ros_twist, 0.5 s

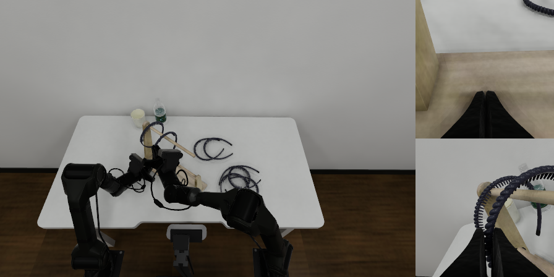R 367 133 233, 89 44 -13, 29 -76 -58, 7. L 412 184 21, 71 -54 -45, -61 -79 0, 0. Camera -104 -50 982, 57 -2 -82, -1 -100 2

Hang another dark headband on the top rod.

right_twist: {linear: {x: 0.074, y: 0.073, z: -0.026}, angular: {x: 0.01, y: -0.05, z: 0.03}}
right_gripper: {position: 0.000}
left_twist: {linear: {x: 0.000, y: -0.001, z: 0.001}, angular: {x: 0.00, y: 0.00, z: 0.00}}
left_gripper: {position: 0.000}
